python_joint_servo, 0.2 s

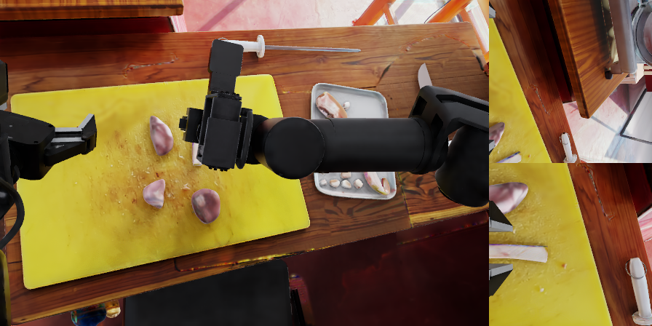R joints 121 -171 -85 -94 -122 -9 -82, 383 102 92, 39 1 -92, -11 -99 -6, 34. L joints 25 18 30 -152 15 70 -30, 356 323 218, 78 -23 -58, -27 -96 2, 107. Camera 142 185 705, 26 -25 -93, -6 -97 24
right.servo_j([2.113, -2.982, -1.482, -1.648, -2.124, -0.160, -1.436])
right.gripper.move(0.034)
left.servo_j([0.440, 0.315, 0.527, -2.645, 0.265, 1.218, -0.521])
left.gripper.move(0.107)

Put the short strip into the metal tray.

right.servo_j([2.114, -2.985, -1.486, -1.643, -2.129, -0.155, -1.438])
right.gripper.move(0.035)
